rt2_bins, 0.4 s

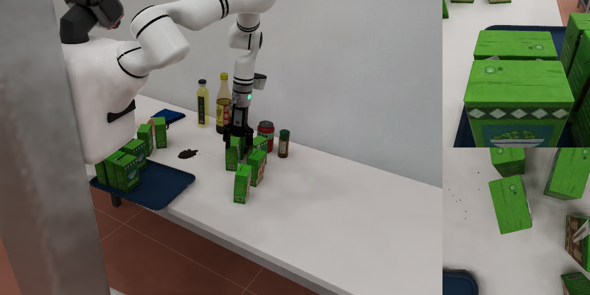R 322 -256 150, -9 1 -100, 2 -100 -1, 55. L 196 149 15, 0 -72 -69, -100 1 0, 0. Camera -659 -744 788, 75 42 -51, 49 -87 0

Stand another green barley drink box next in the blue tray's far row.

0 137 113 128 126 127 129 23 128 128 128 128 128 128 255
